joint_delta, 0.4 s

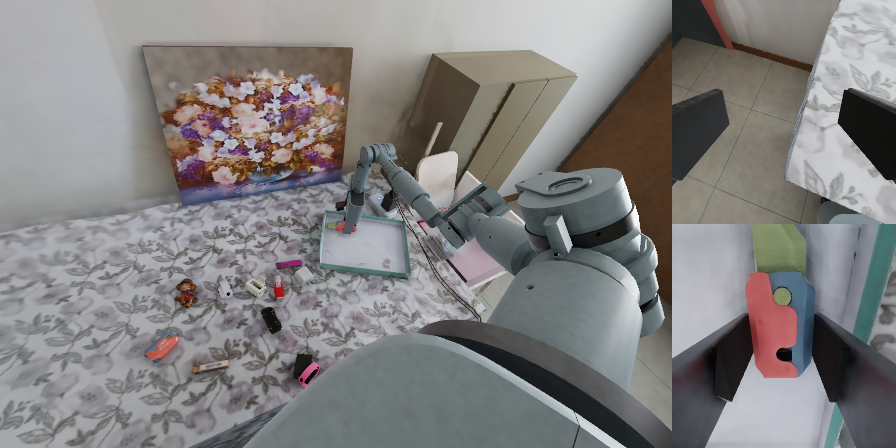R joints 142 -46 -104 -41 43 86 -65, 500 -714 24, -1 1 -100, 65 -76 -1, 43. L joints -85 -89 105 -118 14 60 -15, 526 399 109, 69 0 -73, 0 -100 0, 88. Base. Head -48 52. Camera 106 -43 862, 37 -56 -74, -72 -67 15

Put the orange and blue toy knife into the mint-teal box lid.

R500499499502500498496515 L500500500500500500500499 E500500
